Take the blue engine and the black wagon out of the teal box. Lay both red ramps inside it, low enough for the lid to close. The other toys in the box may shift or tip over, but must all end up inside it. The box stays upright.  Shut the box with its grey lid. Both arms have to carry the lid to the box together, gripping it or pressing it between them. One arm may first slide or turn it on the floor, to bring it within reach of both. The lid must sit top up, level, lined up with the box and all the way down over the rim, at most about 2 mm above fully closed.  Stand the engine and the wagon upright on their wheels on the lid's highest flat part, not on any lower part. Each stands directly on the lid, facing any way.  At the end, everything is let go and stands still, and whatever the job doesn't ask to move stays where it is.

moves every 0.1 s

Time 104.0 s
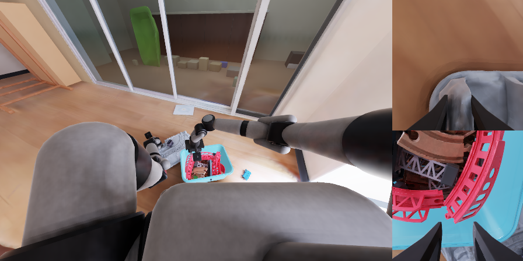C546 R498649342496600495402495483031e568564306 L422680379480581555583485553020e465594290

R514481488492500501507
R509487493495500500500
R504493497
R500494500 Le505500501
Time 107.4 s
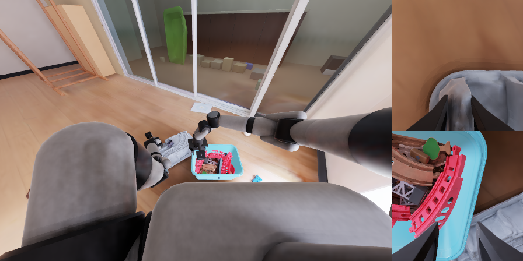C546 R502643337496599488401494485036e572559303 L423678379481581555584484552020e466592289

B489494519
B488494518
B487494518
B487494518
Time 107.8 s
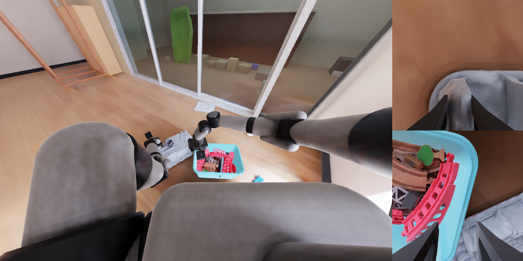C546 R500644341496599488402494484036e571560308 L421679382480581555583484553020e464592293

B487494518
B487493519
B487493519
B487493519
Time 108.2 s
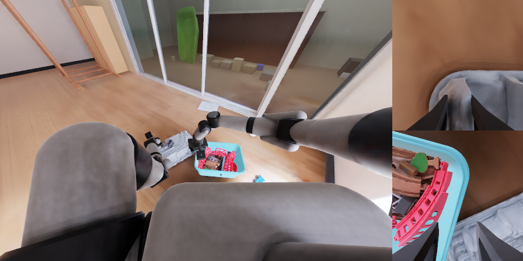C546 R501640336496599488401494485036e571556302 L422676377481581555584484552020e465589288

B487494518
B487494518
B487494518
B487494518
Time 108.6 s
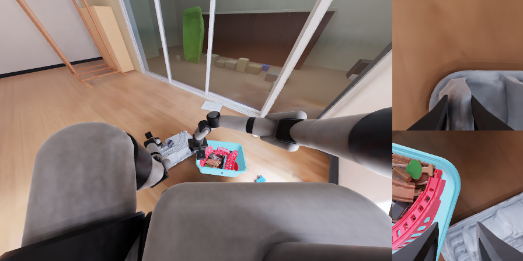C546 R500642338496599488402494484036e571558305 L421677379480581555583484553020e464591290

B487494518
B487494518
B487494518
B487494519
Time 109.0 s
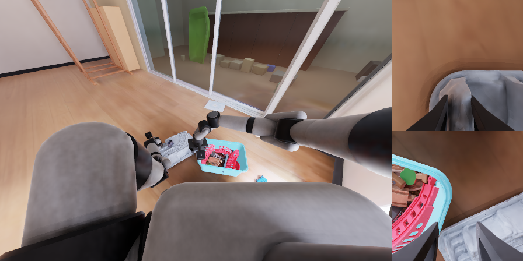C545 R502640338496599488402494484036e573556305 L423676379480581555583484553020e467589290

B487494519
B487494518
B490495513
B494497507
